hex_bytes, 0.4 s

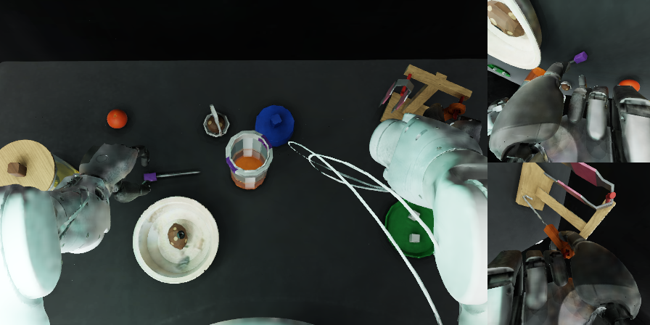R 388 802 298, 12 75 65, -84 -27 47, 12, tips -47 -82 195, -47 -105 196, -26 -72 102, -8 -80 92, 10 -87 83. L -205 897 201, 25 97 5, -18 0 98, 31, tips -45 77 193, -44 116 193, -23 77 100, -6 82 91, 13 89 80. Camera 951, 0 97 24, 100 0 0

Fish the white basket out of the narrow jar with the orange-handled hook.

8008008008008008008F07A28AD8407D078D825800800800800800800800800800800800800800800800AAD800800800800800800800800800800800800800800800
